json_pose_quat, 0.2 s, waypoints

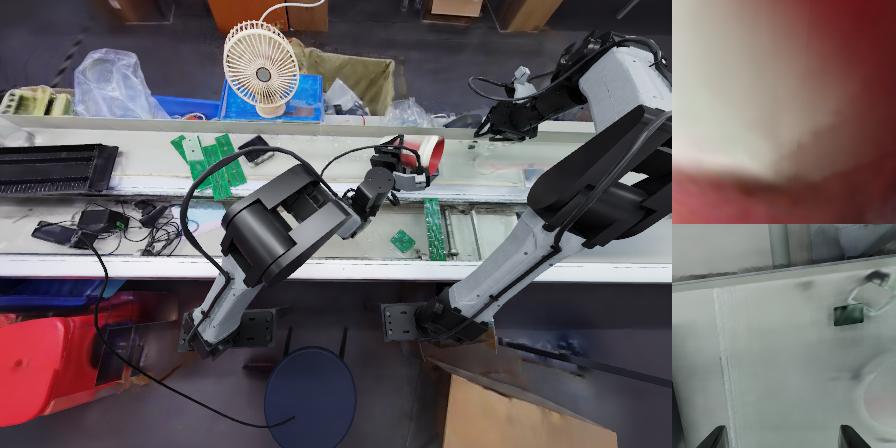R 448 -423 106, 30 13 -94, -14 -97 -18, 44. L 408 -196 96, 83 -56 -2, -27 -37 -89, 73. Camera 63 -1 559, 31 -4 -95, -4 -100 3
{"right": {"position": [0.448, -0.423, 0.106], "rotation": [0.078, -0.983, 0.082, -0.147], "gripper": 0.044}, "left": {"position": [0.408, -0.196, 0.096], "rotation": [0.175, -0.473, 0.535, -0.678], "gripper": 0.073}}

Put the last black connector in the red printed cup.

{"right": {"position": [0.459, -0.443, 0.087], "rotation": [0.033, -0.990, 0.046, -0.132], "gripper": 0.045}, "left": {"rotation": [0.175, -0.473, 0.536, -0.677], "gripper": 0.061}}
